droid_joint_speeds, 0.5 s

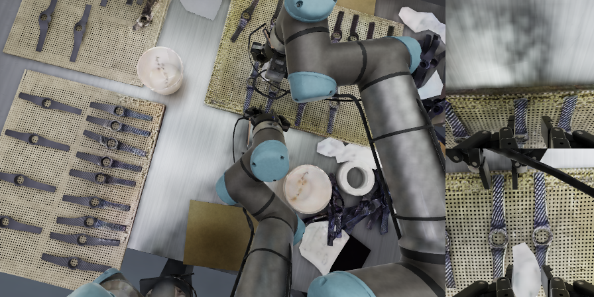R joints 92 -34 41 -105 -93 25, 784 126 101, 14 -1 -99, 8 100 0, 37. L joints 40 -61 117 -181 -74 -22, 659 100 51, 60 -6 -80, 10 100 0, 36. Camera 443 226 708, 10 -2 -99, 20 -98 4

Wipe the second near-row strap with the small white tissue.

[0.00, -0.02, 0.04, 0.00, 0.00, 0.03, 1.00, -0.01, 0.00, -0.01, 0.00, 0.00, 0.00, 0.59]
